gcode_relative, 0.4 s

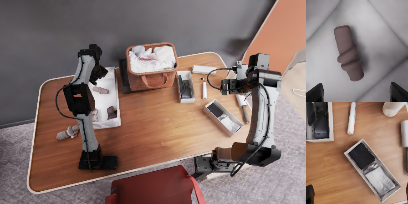R 275 -347 306, 46 3 -89, 1 -100 -2, 98. L 461 356 134, 15 15 -98, 84 -55 4, 72. Camera -183 7 956, 51 2 -86, 1 -100 -1

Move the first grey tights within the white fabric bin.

T2 G91 G1 X1.8 Y0.1 Z0.5 A0.1 B0.1 C0.1 S73.0
